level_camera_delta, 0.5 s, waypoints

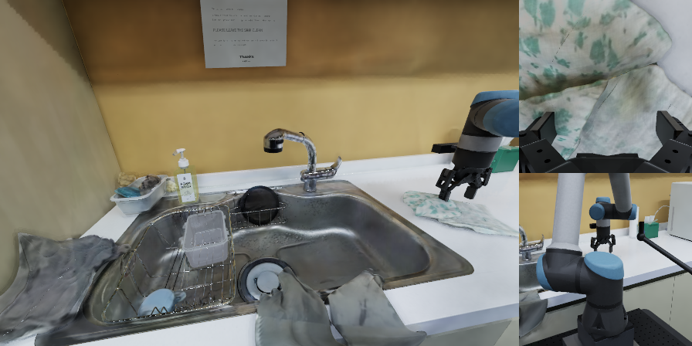R 599 301 497, -1 100 -1, 99 1 13, 85. Camera 342, -2 36 93, 100 4 0

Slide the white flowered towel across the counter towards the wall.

R499462502501500500501
